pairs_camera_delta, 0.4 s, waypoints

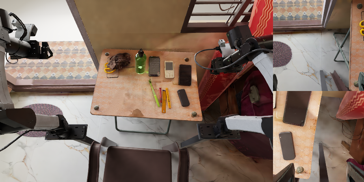R 381 -96 723, -2 19 98, 99 -11 4, 61. L -418 -159 663, 2 -3 100, 100 0 -2, 98. Camera 843, -1 -42 -91

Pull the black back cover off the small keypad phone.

R: position x=-103 y=+93 z=+97 rotation rx=-14.3 ry=+0.8 rz=-4.6 grip=-1
